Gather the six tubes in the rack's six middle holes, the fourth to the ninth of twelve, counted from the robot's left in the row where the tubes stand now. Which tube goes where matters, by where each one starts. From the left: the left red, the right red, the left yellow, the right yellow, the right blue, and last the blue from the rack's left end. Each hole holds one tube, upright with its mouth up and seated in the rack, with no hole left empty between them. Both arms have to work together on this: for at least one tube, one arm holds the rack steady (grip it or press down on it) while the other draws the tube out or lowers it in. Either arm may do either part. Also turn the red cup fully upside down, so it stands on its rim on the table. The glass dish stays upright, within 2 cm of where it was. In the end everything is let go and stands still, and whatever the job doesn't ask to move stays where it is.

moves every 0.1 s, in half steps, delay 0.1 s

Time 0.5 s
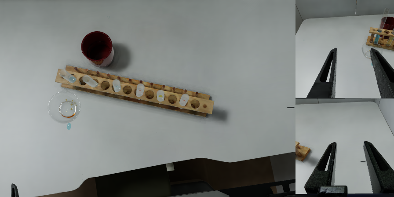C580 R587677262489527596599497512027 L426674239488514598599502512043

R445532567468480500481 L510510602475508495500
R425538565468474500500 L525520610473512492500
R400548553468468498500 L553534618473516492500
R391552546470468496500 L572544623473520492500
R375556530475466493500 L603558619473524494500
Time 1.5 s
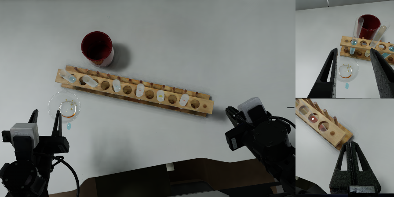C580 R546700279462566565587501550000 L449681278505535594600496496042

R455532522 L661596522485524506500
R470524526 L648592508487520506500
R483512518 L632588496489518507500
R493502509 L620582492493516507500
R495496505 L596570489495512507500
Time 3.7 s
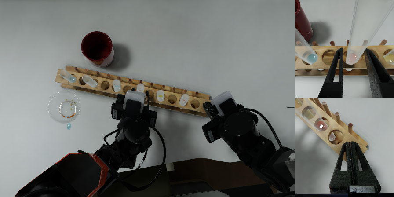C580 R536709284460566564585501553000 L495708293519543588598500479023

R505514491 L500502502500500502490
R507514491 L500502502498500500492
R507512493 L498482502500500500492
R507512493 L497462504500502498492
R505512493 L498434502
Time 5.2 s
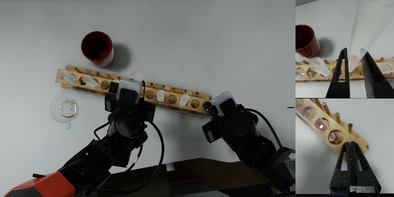C580 R536709284460565564585501553000 L495686294522544587597498476017

R505510493
R505510493
R505510495
R507510495
R507510495
R505510493 L486498486506498497490
R505510493 L469494474513496494490
R505510493 L445496456521496493490
R507510495 L433492445527496492490
R507510495 L418498463519496494490
R507510495 L413504486508498499490
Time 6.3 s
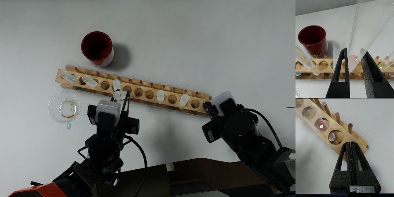C580 R536709284460565564585501553000 L485685287523528593597494478017

R505510493 L425504518
R505510493 L437506536
R505510493 L464508544
R505510495 L482510546
R507510495 L496506532
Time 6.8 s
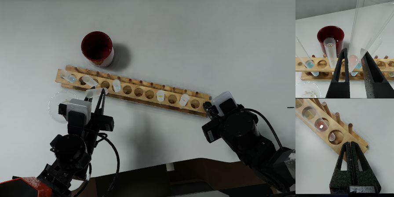C580 R536709284460565564585501553000 L472686291522525594598494479017

R507510495 L498504516
R505510495 L499504506
R505510493
R505510493
R507512495
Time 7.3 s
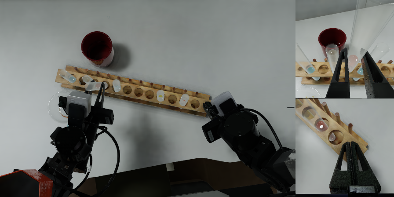C580 R536709284460565564585501553000 L472687294521525594598494480017

R507512495
R505510495
R505510493
R505510493 L502508500
R507510495 L502516502
R507510495 L501526504
R507510495 L499532504497502504490
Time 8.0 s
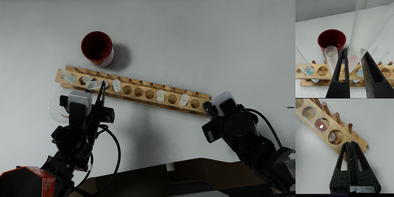C580 R536709284460565564585501553000 L472687294521524595598494479017

R505510493 L499540504495502505490
R505510493 L499542506494500503490
R505510495 L501546508490500503490
R507512495 L501550510488500502490
R507510495 L500550512485500504490
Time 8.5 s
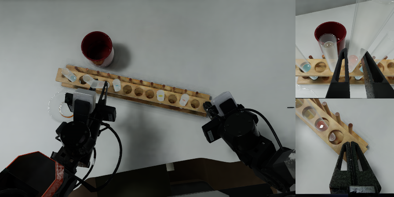C580 R536709284460565564585501552000 L473695296522528593597496478017

R505510493 L500550512481500504490
R505510493 L502544512481498504490
R505510493 L500536512486498502490
R505510495 L501528508490500501490
R507510495 L499526504492500501490
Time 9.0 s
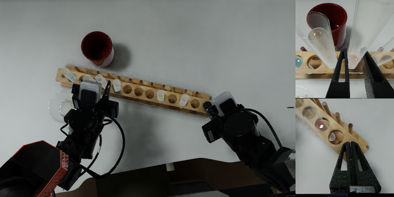C580 R536709284460565564585501552000 L474705299521541589598496478017

R507510495 L500516502
R505510493 L500508502
R505510493
R505510495
R507510495
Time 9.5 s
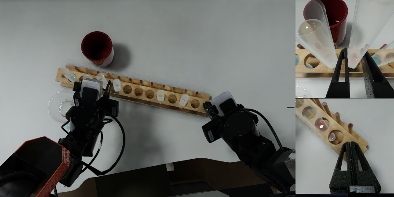C580 R536709284460565564585501552000 L473708299521543588598496478017

R505510495
R505510493
R505510493
R505510495 L500500500500500500514
R507510495 L500500500500500500510
R507510495 L496496481500504500507
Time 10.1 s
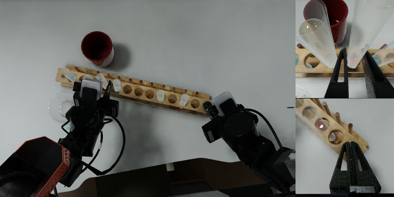C580 R536709284460565564585501552000 L473708299521543588598496479023

R505510493 L491492462500508500500
R505510493 L497492447500508500500
R505510495 L505490444502506502500
R507512495 L530496456503500504500
R505510493 L549502468507496507500
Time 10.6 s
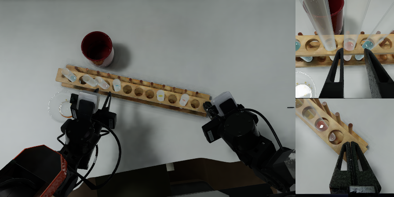C580 R536709284460565564585501552000 L473707292524543587597495475027

R505510493 L556508487505502505500
R505510493 L552514501501506504500
R507510495 L517512510500500502500
R507510495 L490508513500494502500
R505510495 L485506508
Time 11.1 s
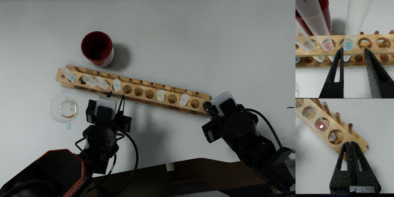C580 R536709284460565564585501552000 L481707290522540589597499477027

R505510493 L491502505
R505510493
R505510495
R507510495
R507510495
R505510493
R505510493
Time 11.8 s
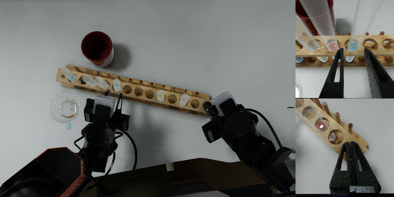C580 R536709284460565564585501552000 L479708291519540589598500479027

R505510495 L503502510
R507510495 L507504523
R505512493 L508504531
R505510493 L508506531
R505510495 L503504521500500500482
R507510495 L501504508500502502482
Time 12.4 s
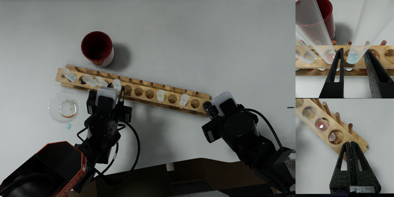C580 R536709284460565564585501552000 L481708297519540590598499480023

R507510495 L500502502500502502489
R505510493 L500502500500500502492
R505510493 L500484502500500500492
R505510495 L499464504500502498492
R507510495 L498436502
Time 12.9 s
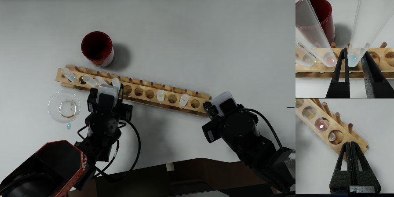C580 R536709284460565564585501552000 L481708297519542589598500479017

R505510495 L497408504503500492490
R505510493 L499394504505500491490
R505510493 L499392504508500489490
R505510495 L500408502507500491490
R505510495 L498426502507500493490
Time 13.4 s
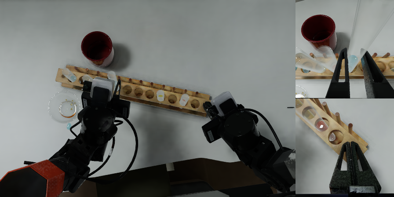C580 R536709284460565564585501552000 L480693297520543588598498479017

R507512495 L498456502505500495490
R505510495 L500480502
R505510493 L500494500
R505510493
R507510495
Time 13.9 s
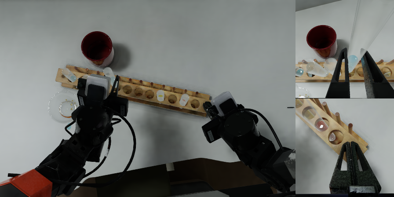C580 R536709284460565564585501552000 L480686297521540589598496479017

R507510495
R505512493
R505510493
R505510495
R507510495
R507510495
R505510495 L520500487502502500490
R505510493 L538500473506504499490
R505510493 L560500456512504498490
R505510495 L572504445515502496490
R507510495 L579508440515504496490
R507510495 L577512440514506498490
